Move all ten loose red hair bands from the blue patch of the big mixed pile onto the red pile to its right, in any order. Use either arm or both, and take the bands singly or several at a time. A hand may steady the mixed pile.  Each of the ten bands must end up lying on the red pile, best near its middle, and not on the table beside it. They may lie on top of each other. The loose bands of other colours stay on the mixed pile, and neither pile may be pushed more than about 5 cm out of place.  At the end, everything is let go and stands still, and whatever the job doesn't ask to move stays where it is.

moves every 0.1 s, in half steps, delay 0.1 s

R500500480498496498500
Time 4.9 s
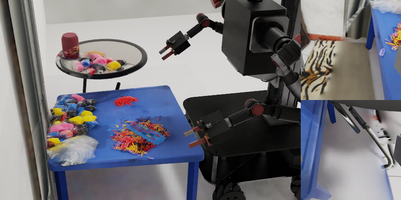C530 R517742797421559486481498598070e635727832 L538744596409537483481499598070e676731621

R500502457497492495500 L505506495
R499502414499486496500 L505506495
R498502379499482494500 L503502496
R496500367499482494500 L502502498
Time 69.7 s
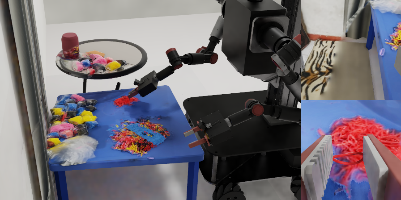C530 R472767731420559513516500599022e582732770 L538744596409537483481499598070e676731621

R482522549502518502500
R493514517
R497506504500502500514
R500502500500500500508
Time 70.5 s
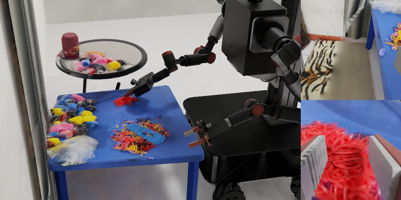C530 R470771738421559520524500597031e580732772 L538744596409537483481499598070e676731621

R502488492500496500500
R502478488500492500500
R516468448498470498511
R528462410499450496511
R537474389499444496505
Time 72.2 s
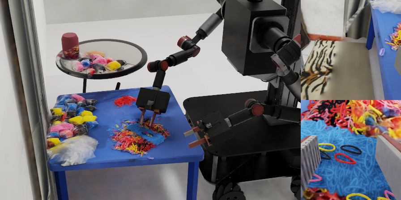C530 R497768655474567430406499535042e558719766 L538744596409537483481499598070e676731621

R500514498
R500506500
hold
hold
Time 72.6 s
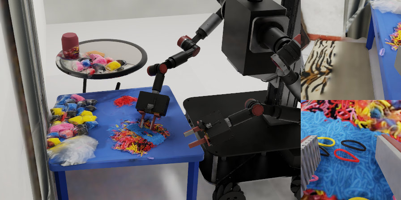C530 R497770655474567430406500534042e558718765 L538744596409537483481499598070e676731621

hold
R500508500500500500489
R502514498500500500489
R502514498500500500495
R500514500
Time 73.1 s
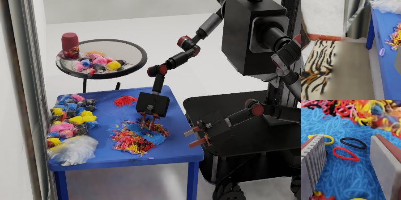C530 R497772654474567430406499534033e558718765 L538744596409537483481499598070e676731621

R500512502
R502508500
R500504498500516500500
R498502498500532500500
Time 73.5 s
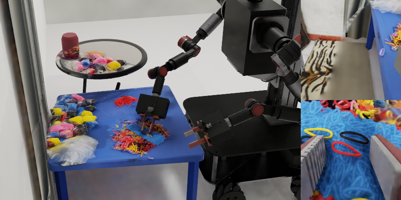C530 R497773654471566431408500540033e560719763 L538744596409537483481499598070e676731621

R499502496502538502500
R499502494502542502500
R501500494502530502500
R501500494502520500500
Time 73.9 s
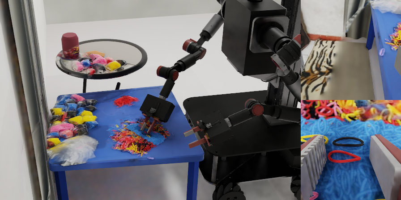C530 R496773653452566442423499563033e566720759 L538744596409537483481499598070e676731621

R500502498500510500486
R502502500500502502486
R500502502500500500493
R500500500
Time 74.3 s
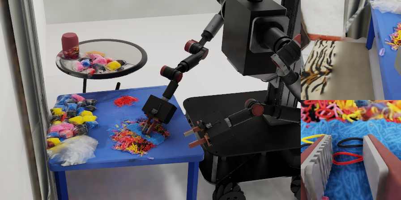C530 R496774653449566444426500567022e568719757 L538744596409537483481499598070e676731621

hold
hold
R500500500500500500506
R500488502
R499476504500502500500
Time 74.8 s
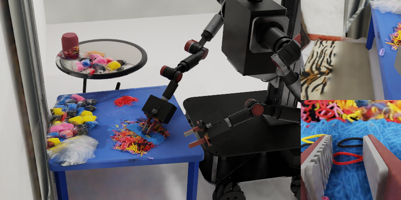C530 R497773653450567445426500567022e568720758 L538744596409537483481499598070e676731621

R487464534500518500500
R475454562498530502500
R468468587497536504500
R463484605499540504500
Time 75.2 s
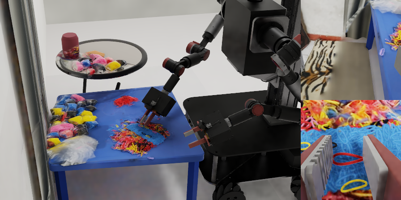C530 R492765665439565455441500581022e571723761 L538744596409537483481499598070e676731621

R460494610499540504500
R460498610499538504500
R460502608499538504500
R460502608499540504500
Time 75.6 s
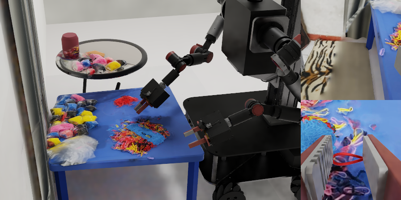C530 R484764687428563472464500593022e576728766 L538744596409537483481499598070e676731621

R462500609501540504500
R462500609501540504500
R460504608499540504500
R460508608499540504500
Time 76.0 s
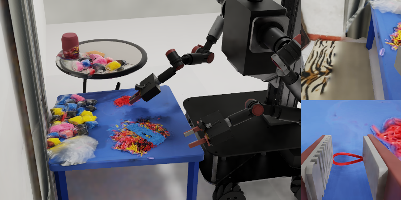C530 R474764714420560499499500600022e577730769 L538744596409537483481499598070e676731621

R467518595501538504500
R471526582501536504500
R483518545502520502500
R493510513
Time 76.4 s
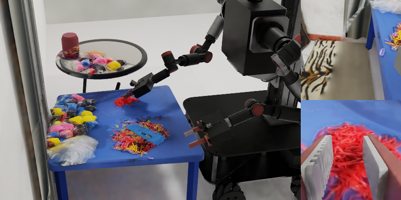C530 R468769731421558519524500597022e575730770 L538744596409537483481499598070e676731621

R497506504500502500514
R500502500500502500508
hold
hold
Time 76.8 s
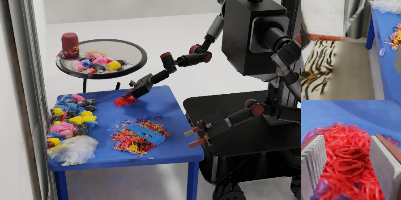C530 R468770731421558520524500597031e574729770 L538744596409537483481499598070e676731621

hold
hold
R500484500500500500539
R500470500500500500539
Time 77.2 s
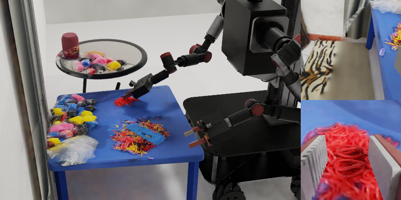C530 R469769732422559520525500597041e575729769 L538744596409537483481499598070e676731621

R526454493500500500529
R551442488500500500517
R584442478500500500505
R607442473
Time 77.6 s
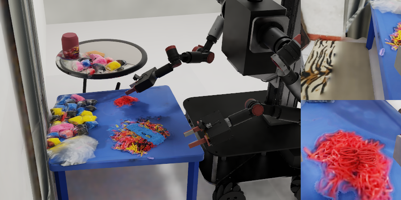C530 R479757729421558520525500597070e580730767 L538744596409537483481499598070e676731621

R582456480
R549470487
R524486495
R504498499
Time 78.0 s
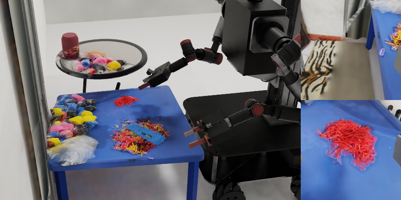C530 R492750725421559520525500597070e588730764 L538744596409537483481499598070e676731621

R500500500
hold
hold
hold
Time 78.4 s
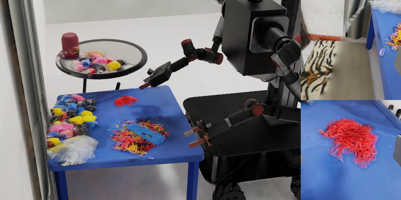C530 R492750725421559520525500597070e589730764 L538744596409537483481499598070e676731621

hold
hold
hold
hold
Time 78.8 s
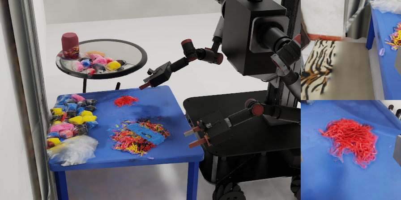C530 R492750725421559520525500597070e589730764 L538744596409537483481499598070e676731621

hold
hold
hold
hold
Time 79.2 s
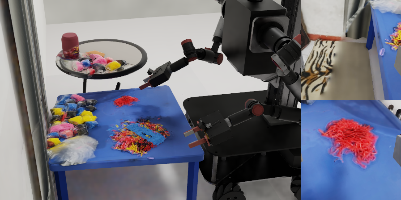C530 R491750725421558520525500597070e589730764 L538744596409537483481499598070e676731621

done
